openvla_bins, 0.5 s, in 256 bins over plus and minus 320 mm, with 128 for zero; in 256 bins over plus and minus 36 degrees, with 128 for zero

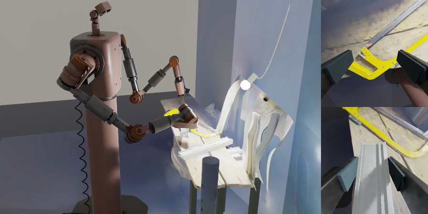R 143 131 2017, 10 43 90, 99 6 -14, 48. L 152 -34 2306, 22 92 33, -10 36 -93, 78. Camera 876, 0 -94 -34

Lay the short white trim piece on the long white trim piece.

134 135 102 128 192 152 21 128 128 128 128 128 128 253
